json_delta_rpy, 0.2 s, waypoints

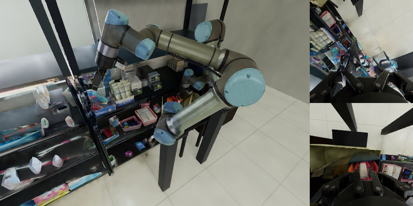R 341 -116 -96, 17 1 -98, -7 100 0, 30. L 155 621 409, 24 38 -89, -85 53 0, 88. Camera -482 711 785, 65 -42 -64, -54 -84 1

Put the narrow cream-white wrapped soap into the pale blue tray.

{"right": {"position": {"x": -1.5, "y": -0.1, "z": 15.8}, "grip": 0.00}, "left": {"position": {"x": -0.1, "y": 0.0, "z": 0.0}, "rotation": {"roll": 0.0, "pitch": 0.0, "yaw": 0.1}}}
